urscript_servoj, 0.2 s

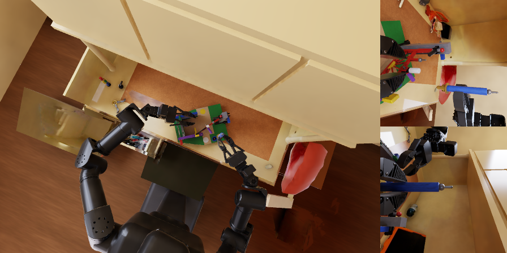R joints -12 -19 2 -122 -22 37 45, 516 -76 241, 55 83 -2, 83 -55 1, 16. L joints -50 47 -49 -85 48 12 -52, 552 84 169, 20 -94 -27, -98 -21 0, 22. Camera 413 46 1126, 11 4 -99, 38 -93 0
servoj([-0.2062, -0.3349, 0.0281, -2.1227, -0.3895, 0.6374, 0.7799]) # right
rq_move(212) # right
servoj([-0.8795, 0.8207, -0.8572, -1.4833, 0.8336, 0.2111, -0.9157]) # left
rq_move(194) # left

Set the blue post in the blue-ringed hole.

servoj([-0.1779, -0.3388, 0.0409, -2.0928, -0.3782, 0.5880, 0.7836]) # right
rq_move(255) # right
rq_move(193) # left
